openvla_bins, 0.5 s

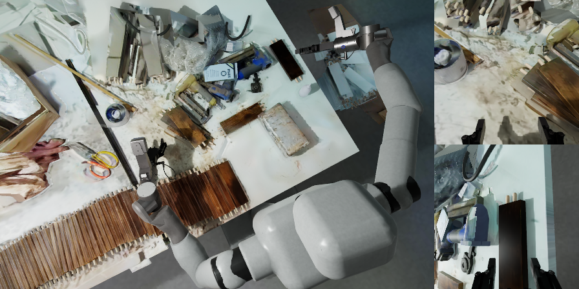R 346 -382 1233, -79 1 61, 59 -19 78, 47. L -246 -5 1134, -9 -67 74, 99 -15 -2, 70. Camera 1209, 0 -17 -99

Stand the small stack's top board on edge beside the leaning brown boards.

126 125 100 128 127 128 172 128 128 128 128 128 128 255
